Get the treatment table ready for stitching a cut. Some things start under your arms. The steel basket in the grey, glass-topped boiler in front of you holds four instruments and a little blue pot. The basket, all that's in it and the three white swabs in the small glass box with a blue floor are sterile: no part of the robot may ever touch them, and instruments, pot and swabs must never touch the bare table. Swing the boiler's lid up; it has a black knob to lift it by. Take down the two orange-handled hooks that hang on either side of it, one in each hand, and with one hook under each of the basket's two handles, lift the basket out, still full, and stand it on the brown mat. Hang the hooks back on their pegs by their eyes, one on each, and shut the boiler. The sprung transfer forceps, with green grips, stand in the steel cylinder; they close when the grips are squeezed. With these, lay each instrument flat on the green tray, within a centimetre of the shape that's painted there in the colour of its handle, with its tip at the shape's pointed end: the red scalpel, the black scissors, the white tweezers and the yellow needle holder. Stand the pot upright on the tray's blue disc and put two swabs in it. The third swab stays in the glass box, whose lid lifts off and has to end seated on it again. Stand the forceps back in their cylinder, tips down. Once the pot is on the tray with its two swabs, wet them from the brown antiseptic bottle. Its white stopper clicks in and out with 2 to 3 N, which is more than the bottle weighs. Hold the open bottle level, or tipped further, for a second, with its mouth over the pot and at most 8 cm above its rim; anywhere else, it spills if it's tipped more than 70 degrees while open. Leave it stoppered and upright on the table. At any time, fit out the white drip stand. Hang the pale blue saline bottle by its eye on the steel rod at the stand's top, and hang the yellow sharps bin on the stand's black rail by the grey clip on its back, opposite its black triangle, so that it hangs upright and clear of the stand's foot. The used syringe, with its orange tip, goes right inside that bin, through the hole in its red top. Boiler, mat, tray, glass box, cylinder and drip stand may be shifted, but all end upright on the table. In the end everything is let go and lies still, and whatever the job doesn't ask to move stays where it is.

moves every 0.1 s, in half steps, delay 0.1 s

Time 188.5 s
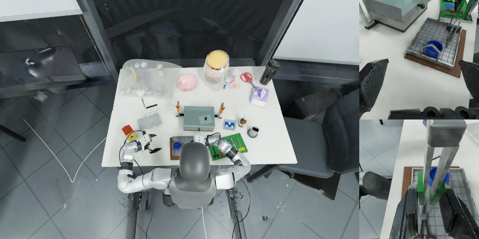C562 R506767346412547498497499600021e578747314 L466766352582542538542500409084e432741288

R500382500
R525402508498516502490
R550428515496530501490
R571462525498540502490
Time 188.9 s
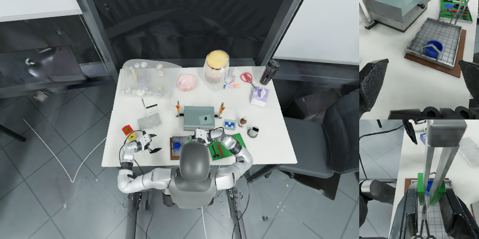C562 R509750347412547502502498600021e580740317 L466766352582542538542500409084e432741288

R575482529499542504490
R576496531501544504490
R576494533504546503490
R572494533506546503490
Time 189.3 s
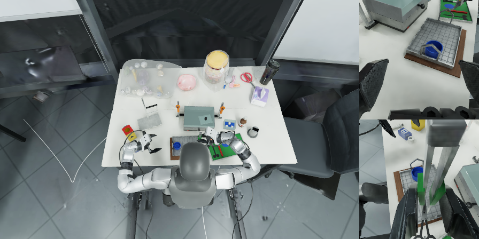C562 R522749351415548524528501596021e586739307 L466766352582542538542500409084e432741288

R567498528504544503490
R559502523504544503490
R554508518504546501490
R545512511504546501490
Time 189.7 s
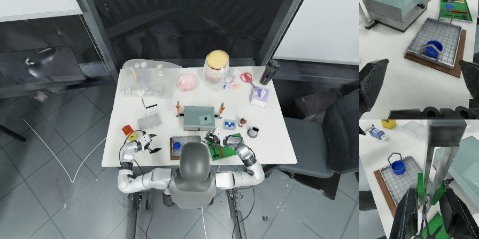C562 R533751355425547546553500585021e589740298 L466766352582542538542500409084e432741288

R542516506504546501490
R538518504504546501490
R536522501504546499490
R531524498502544500490
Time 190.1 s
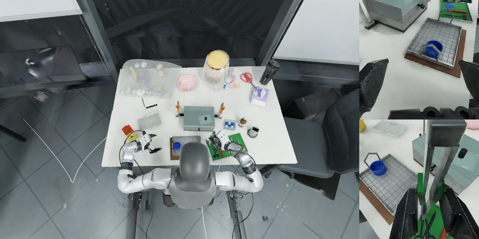C562 R540755356441546566575500567021e587745289 L466766352582542538542500409084e432741288

R531528496500546498490
R529530494500546500490
R527532492500544498490
R521534493500534498490
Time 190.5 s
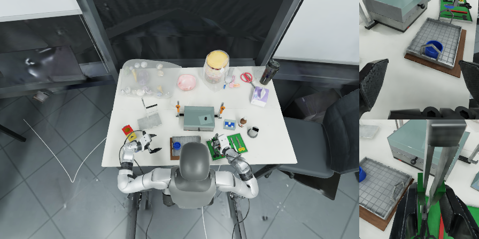C562 R545760355462545581590499543021e583751283 L466766352582542538542500409084e432741288

R513534494498522498490
R510530497498514498490
R506524499500510500490
R504522499500508500490e501494482
